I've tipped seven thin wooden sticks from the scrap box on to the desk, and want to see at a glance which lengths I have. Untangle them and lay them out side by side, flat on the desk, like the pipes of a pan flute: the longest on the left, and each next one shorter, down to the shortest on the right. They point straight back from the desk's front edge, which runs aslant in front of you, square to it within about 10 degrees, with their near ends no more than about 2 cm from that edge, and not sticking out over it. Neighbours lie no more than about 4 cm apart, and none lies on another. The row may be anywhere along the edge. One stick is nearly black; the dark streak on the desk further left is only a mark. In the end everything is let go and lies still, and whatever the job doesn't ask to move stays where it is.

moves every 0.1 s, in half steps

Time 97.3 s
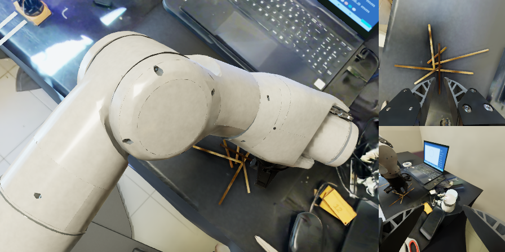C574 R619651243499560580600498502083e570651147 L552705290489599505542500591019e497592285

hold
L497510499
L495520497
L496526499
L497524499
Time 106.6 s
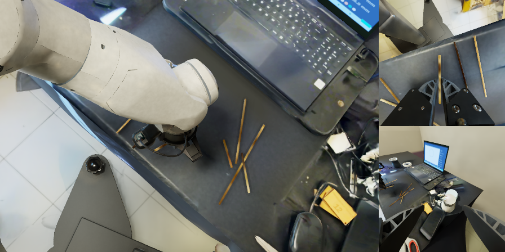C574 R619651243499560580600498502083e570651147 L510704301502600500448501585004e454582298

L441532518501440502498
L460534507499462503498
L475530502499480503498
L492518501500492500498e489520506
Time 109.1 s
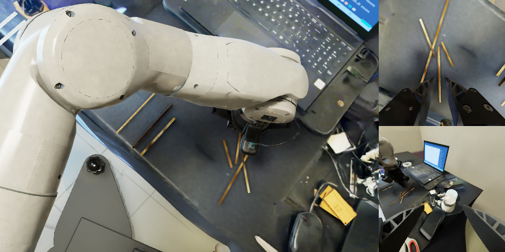C574 R619651243499560580600498502083e570651147 L546706307500600500402500519019e479597297

L506500500e497512503
L497500499
hold
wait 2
L496510501
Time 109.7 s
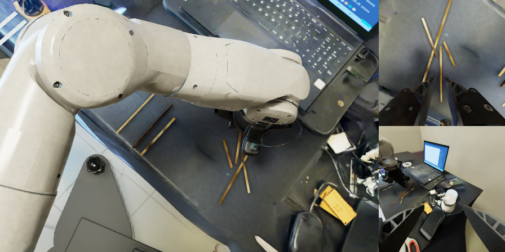C574 R619651243499560580600498502083e570651147 L546706307501600500402501519019e479599297

L497520503
L497526503
L499526503
L501520502
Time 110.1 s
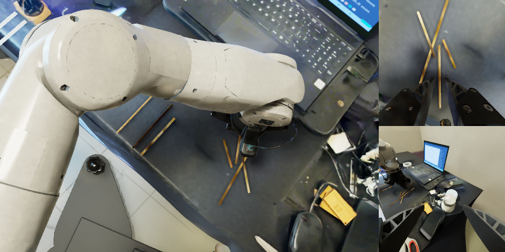C574 R619651243499560580600498502083e570651147 L546711307500600500402500518019e479602297

L501512502
L500506500500500500481
L500502500498500501481
L500502500500500500493
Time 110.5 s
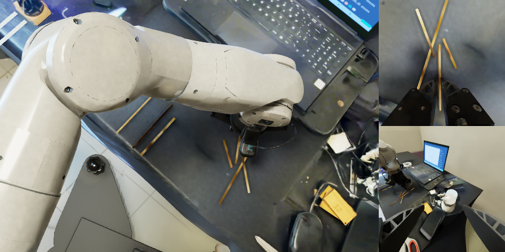C574 R619651243499560580600498502083e570651147 L546712307500600500402500518003e480603297

hold
hold
hold
L500492500
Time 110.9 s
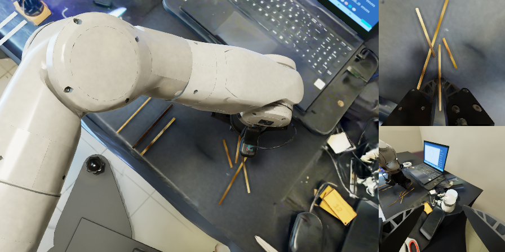C574 R619651243499560580600498502083e570651147 L546712307500600500402500518003e480602297

L500482500
L501470502
L501462502
L501476502
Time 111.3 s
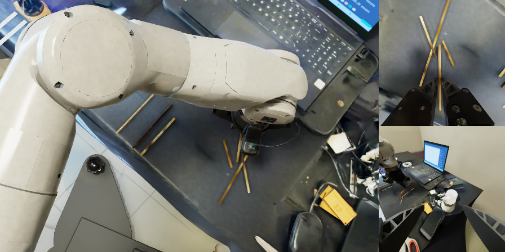C574 R619651243499560580600498502083e570651147 L546707307500600501402500518003e479599297

L503490501e494502502
hold
hold
hold
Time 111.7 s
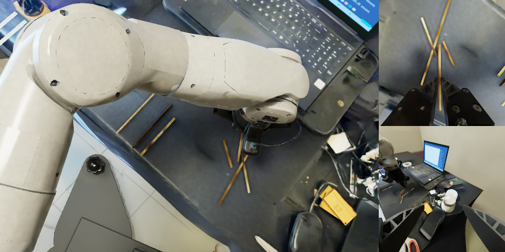C574 R619651243499560580600498502083e570651147 L546706307500600500402500518003e477599298

hold
L484494503500504500498
L472486503500508500498
L440488509500518500498
L413494512500528500498
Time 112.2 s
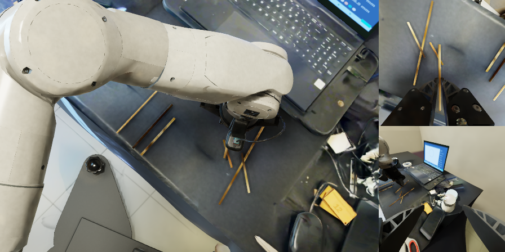C574 R619651243499560580600498502083e570651147 L537704309501600501404500528003e469596299

L387498515499532503498
L383498509498534501498e390488511
L378502513500534500498e382500506
L382506508497534499498
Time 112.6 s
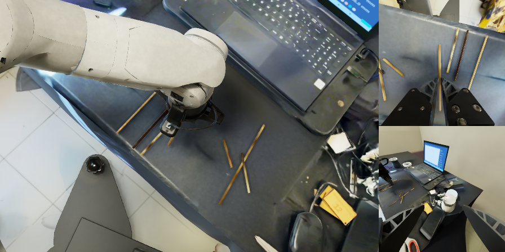C574 R619651243499560580600498502083e570651147 L512704313500600501414500551003e449594301

L396518505498532501498
L410530507498526501498
L441530501498516501498
L466528499498508501498e470524497
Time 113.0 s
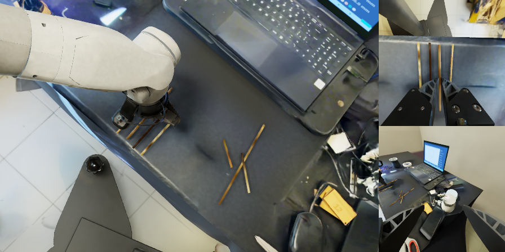C574 R619651243499560580600498502083e570651147 L496709315500600501423499564003e436595299

L490518495e485520499
L497510497
hold
hold
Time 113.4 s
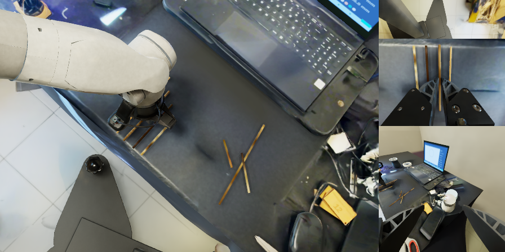C574 R619651243499560580600498502083e570651147 L495711315500600500424500565003e434597299

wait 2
L502500499500500500514
L502500499500500500513
L502488499500500500509
L502476499
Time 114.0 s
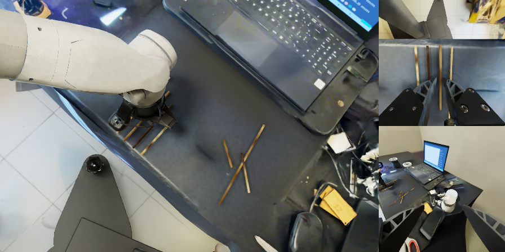C574 R619651243499560580600498502083e570651147 L496710314500600500424500565015e435597299

L520464489502492499505
L537460477502482499505
L571472455504470499500
L594488441504458499500
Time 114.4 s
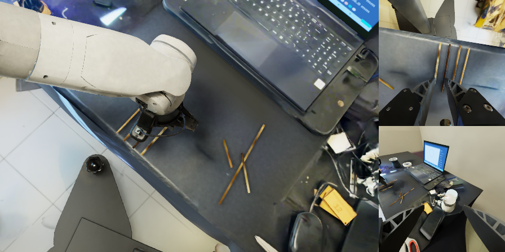C574 R619651243499560580600498502083e570651147 L504704310501600502415500552019e438593299

L606498427502454499500
L608500426504452501500e589540513
L612500425504450501500e595552506
L613502420502450499500
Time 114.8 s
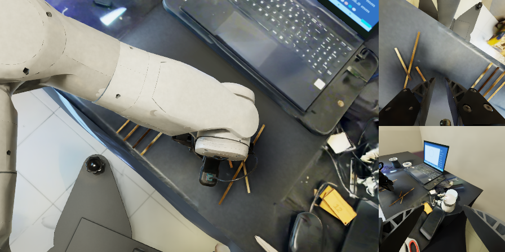C574 R619651243499560580600498502083e570651147 L530704293500600505401499513019e460601301

L606506431502454499500
L596508439502456499500
L565510460502468499500
L542510473502482499500e538532487
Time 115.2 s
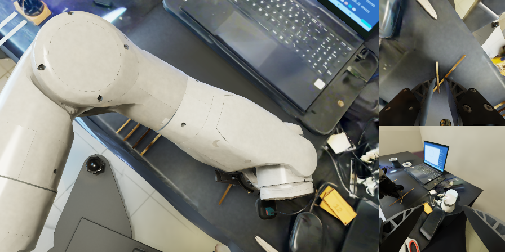C574 R619651243499560580600498502083e570651147 L546705283500600507401500488019e477608298

L516506491500492500500e513520494
L504502492
hold
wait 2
L500510500
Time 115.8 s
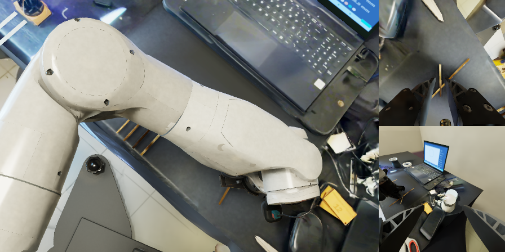C574 R619651243499560580600498502083e570651147 L548706281499600507401501484019e478611298

L501518502
L498526501
L498526501
L498520501
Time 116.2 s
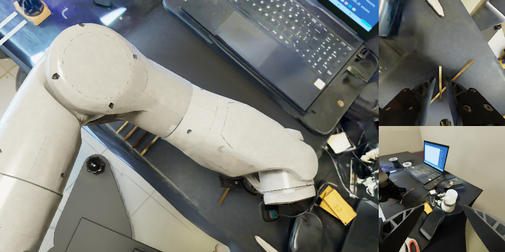C574 R619651243499560580600498502083e570651147 L548710282499600506401500484019e479613297

L499512503
L500506500500500500481
L500504500501500502481
L500502500501500502493
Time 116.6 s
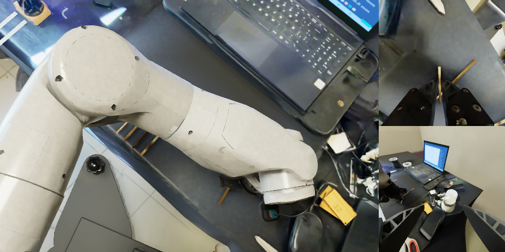C574 R619651243499560580600498502083e570651147 L548711282499600506401500484003e479613297

hold
L496502499
L496502499
L496492499
L496482499
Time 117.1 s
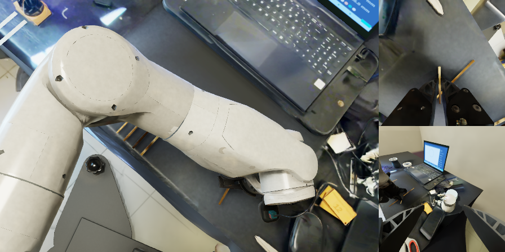C574 R619651243499560580600498502083e570651147 L547711281498600506401499484003e479613297

L501470502
L505462503
L504476501
L503490501
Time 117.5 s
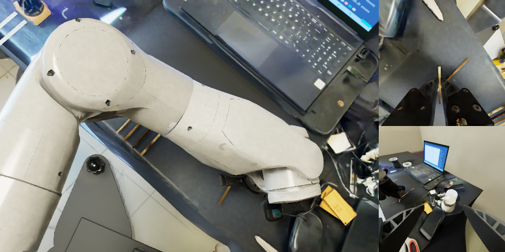C574 R619651243499560580600498502083e570651147 L548706282498600506401500484003e478610298

hold
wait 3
L489492504499508498498
L477486508499514498498
L447488518500530500498
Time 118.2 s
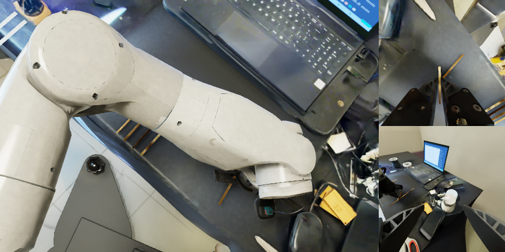C574 R619651243499560580600498502083e570651147 L544704283500600506400500492003e473608299

L422494524498544501498
L402498528496552501498
L395500527496556501498
L391504528496558501498e389486503
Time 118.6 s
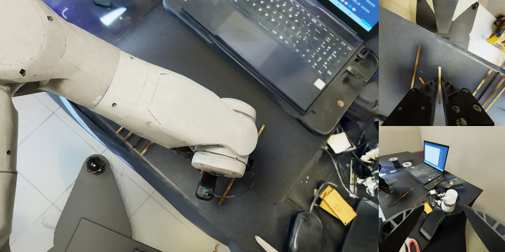C574 R619651243499560580600498502083e570651147 L524704290501600504405499531003e455601302

L391506528494558502498e387494496
L404520521494550502498
L418530521496542501498
L445532512496528501498
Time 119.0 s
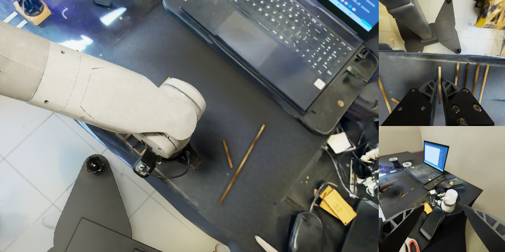C574 R619651243499560580600498502083e570651147 L507707294501600501420500560003e438601300

L468526506498514501498
L490518501
L495514497
L499506498
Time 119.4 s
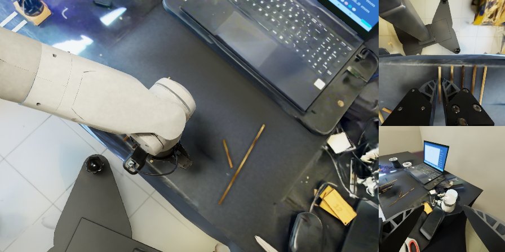C574 R619651243499560580600498502083e570651147 L503711295500600500424500565003e436602300

L499504498
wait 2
L500502500500500500514
L500502500500500500513
L500490500500500500509
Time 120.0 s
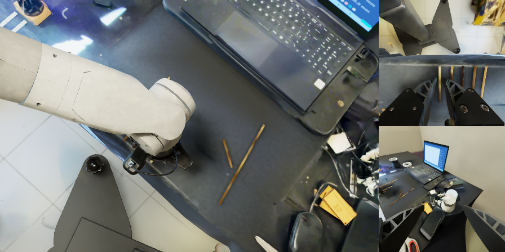C574 R619651243499560580600498502083e570651147 L503711295500600500424500565014e436602300

L502478499
L520464497500498500505
L541458497500496500505
L578472493502494499500
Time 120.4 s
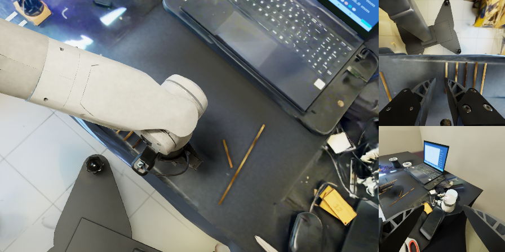C574 R619651243499560580600498502083e570651147 L509705294500600499422501563019e441600300

L603488493502490499500
L618498488502488499500e600534509
L623500491502486499500e602542502
L615504485499488498500
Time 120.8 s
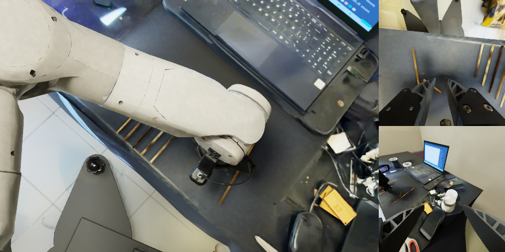C574 R619651243499560580600498502083e570651147 L533704291500600500418500557019e460605302

L604506491500488500500
L572508495500490500500
L546508499500494500500
L520506502e513518496
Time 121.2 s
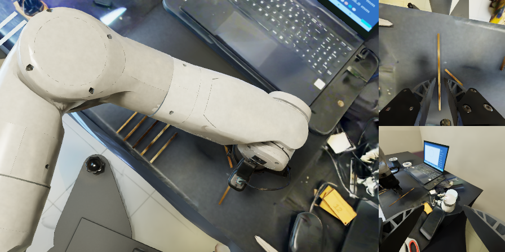C574 R619651243499560580600498502083e570651147 L546706289500600500415500552019e473609299

L506500500e502514499
hold
hold
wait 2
L500508500
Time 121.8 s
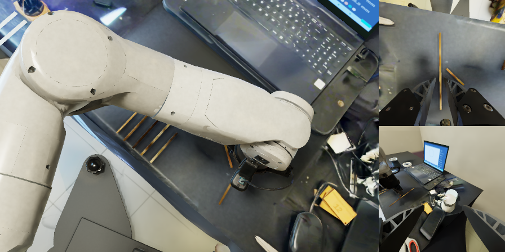C574 R619651243499560580600498502083e570651147 L546706289500600500415500552019e473611299

L500518500
L500524500
L500526500
L500520500
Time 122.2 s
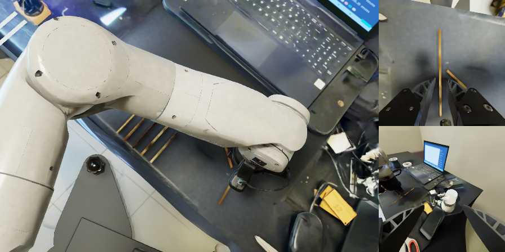C574 R619651243499560580600498502083e570651147 L546710290500600500415500552019e474613299

L500512500
L500506500500500500481
L500502500500500500481
L500502500500500500493
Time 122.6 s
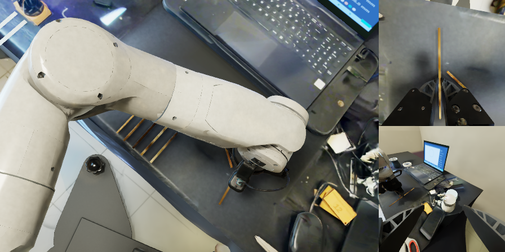C574 R619651243499560580600498502083e570651147 L546711290500600500415500552003e474613299

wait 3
L500492500
L500482500
L500470500
L501462502
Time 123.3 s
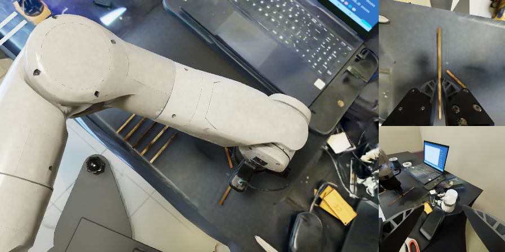C574 R619651243499560580600498502083e570651147 L546708289500600500415500552003e474612299

L503474501
L503490501
hold
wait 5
L488490508
